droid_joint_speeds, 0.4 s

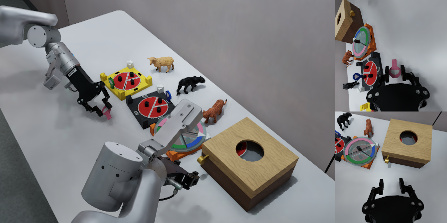R joints 25 58 -34 -122 91 47 -43, 469 -205 134, 68 21 -71, 29 -96 0, 38. L joints -43 56 63 -79 -5 -31 -41, 453 147 44, 21 -79 -58, -75 25 -62, 27. Camera 203 -529 717, 41 58 -70, 82 -57 0

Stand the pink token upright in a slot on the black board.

[0.00, 0.00, 0.00, 0.00, 0.00, 0.00, 0.00, 0.44, 0.03, -0.03, -0.14, 0.00, 2.25, -0.77, 1.45, 1.00]
